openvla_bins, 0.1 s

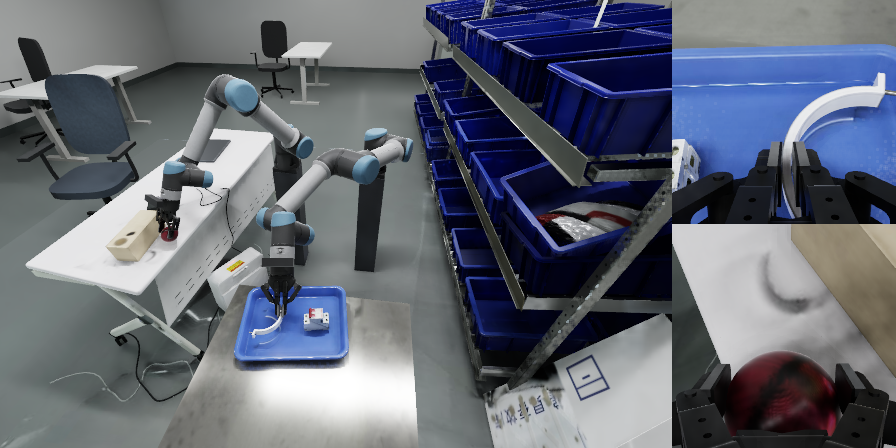R -724 36 1282, -27 93 25, -81 -35 46, 60. L -168 264 920, 0 99 -16, -100 0 0, 7. Camera 845, 0 -78 -62

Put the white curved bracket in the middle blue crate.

134 115 114 128 126 128 60 135 112 124 128 127 127 1
